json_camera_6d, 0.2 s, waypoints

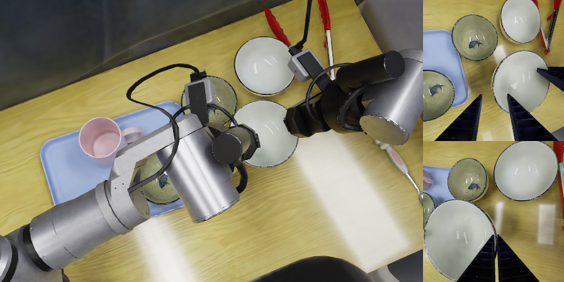R 143 -43 928, -44 1 90, 80 -46 39, 6. L 31 3 874, 18 -14 97, 95 -23 -21, 41. Camera 1014, 0 -25 -97
{"right": {"position": [0.143, -0.043, 0.928], "rotation": [-0.417, -0.889, -0.188, 0.798, -0.458, 0.393], "gripper": 0.006}, "left": {"position": [0.031, 0.003, 0.874], "rotation": [-0.253, -0.963, -0.094, 0.950, -0.229, -0.211], "gripper": 0.041}}

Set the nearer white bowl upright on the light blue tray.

{"right": {"position": [0.143, -0.043, 0.928], "rotation": [-0.412, -0.891, -0.192, 0.800, -0.455, 0.392], "gripper": 0.000}, "left": {"position": [0.034, 0.002, 0.898], "rotation": [-0.244, -0.966, -0.090, 0.952, -0.222, -0.210], "gripper": 0.041}}
